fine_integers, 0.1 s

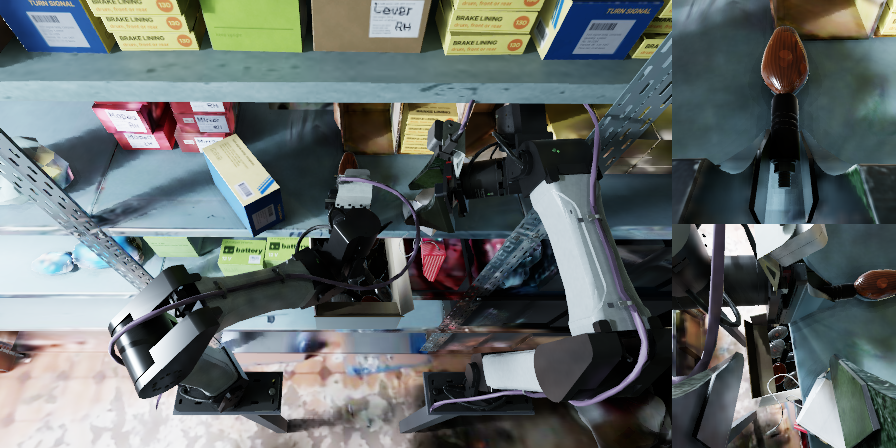R 262 -96 129, 15 90 -41, 99 -17 -2, 70. L 337 11 22, 99 -3 -16, -3 -100 0, 23. Camera -119 41 679, 52 -1 -85, 0 -100 1
26168,-9552,12909,-16662,-13879,-10604,6952,33737,1118,2163,23745,-407,20266,2278

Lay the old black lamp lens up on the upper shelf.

26171,-9552,12920,-16661,-13881,-10607,7028,33722,1545,1791,23996,-320,20276,0
